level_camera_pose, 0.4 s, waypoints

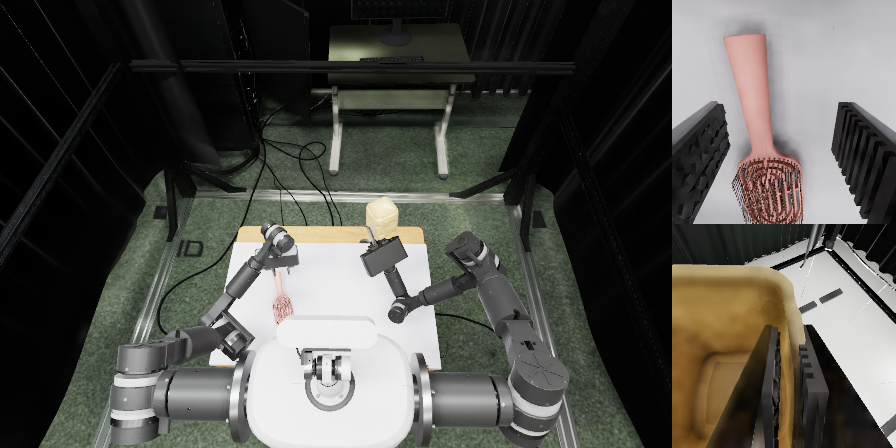R 85 1070 724, -40 -69 60, -87 8 -49, 7. L -239 1293 692, 0 100 0, 99 0 13, 47. Camera 1387, -2 82 57, 100 3 0
R521767431460431560413508451007 L440823423500600500599500513047

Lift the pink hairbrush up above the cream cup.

R526776427428443539431558458000 L435839424499600500597501523045
